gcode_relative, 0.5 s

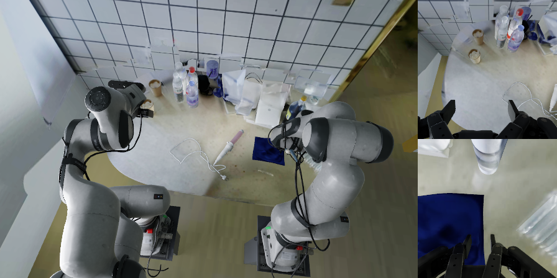R 425 -339 21, -1 0 -100, -8 -100 0, 37. L 342 365 385, 47 2 -88, 1 -100 -2, 89. Camera -188 41 1216, 48 3 -88, 10 -99 2

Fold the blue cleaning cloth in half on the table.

T1 G91 G1 X-0.2 Y0.3 Z-10.4 A0.0 B0.1 C0.0 S37.6
